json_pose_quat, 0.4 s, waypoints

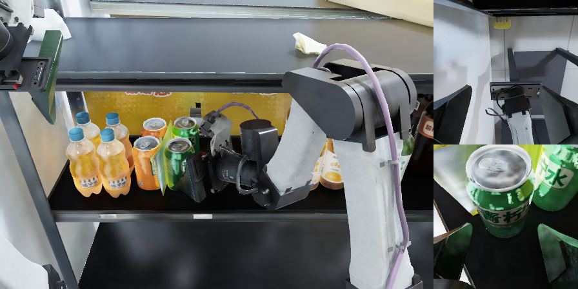R 370 48 49, 54 81 -23, 83 -56 -3, 85. L 190 272 308, 44 -2 -90, -2 -100 1, 87. Camera -246 -4 566, 81 0 -58, 0 -100 0
{"right": {"position": [0.370, 0.048, 0.049], "rotation": [0.301, -0.696, -0.361, -0.543], "gripper": 0.085}, "left": {"position": [0.190, 0.272, 0.308], "rotation": [0.009, 0.974, -0.010, 0.228], "gripper": 0.087}}

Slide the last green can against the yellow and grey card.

{"right": {"position": [0.323, 0.011, 0.095], "rotation": [0.248, -0.707, -0.284, -0.598]}, "left": {"position": [0.190, 0.271, 0.308]}}
